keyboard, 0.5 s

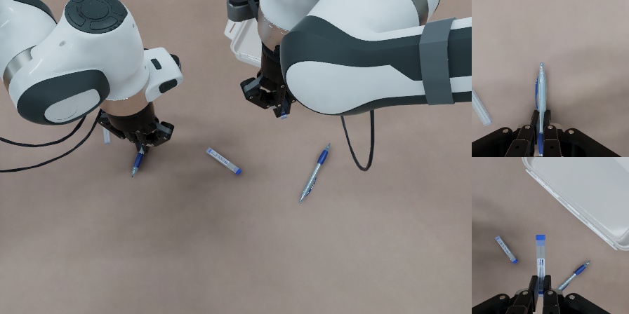R 79 634 389, 1 100 1, 95 -2 32, 10. L -161 783 397, 0 100 0, 97 0 -25, 8. Camera 799, 1 90 43, 100 -1 0

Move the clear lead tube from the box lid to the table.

R> a20 f42 s48 e12 x1 L> x4
